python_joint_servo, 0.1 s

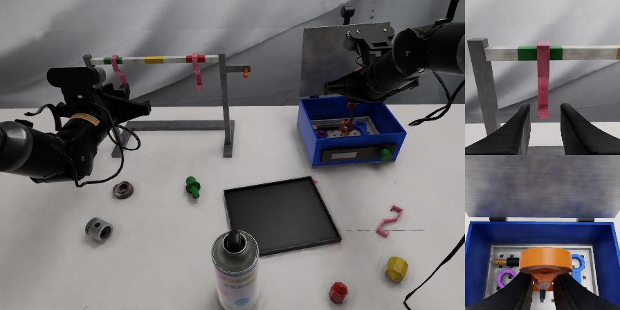R joints 7 118 -92 -7 26 9, 560 -239 130, 65 5 -75, 7 -100 0, 16. L joints -11 119 -58 -11 -49 6, 541 233 176, 100 -3 -8, -3 -100 0, 25. Camera 16 -12 480, 73 4 -68, 1 -100 -5
right.servo_j([0.119, 2.059, -1.604, -0.124, 0.452, 0.151])
right.gripper.move(0.016)
left.servo_j([-0.198, 2.069, -1.011, -0.184, -0.863, 0.108])
left.gripper.move(0.025)

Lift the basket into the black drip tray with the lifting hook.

right.servo_j([0.122, 2.048, -1.595, -0.139, 0.423, 0.169])
right.gripper.move(0.000)
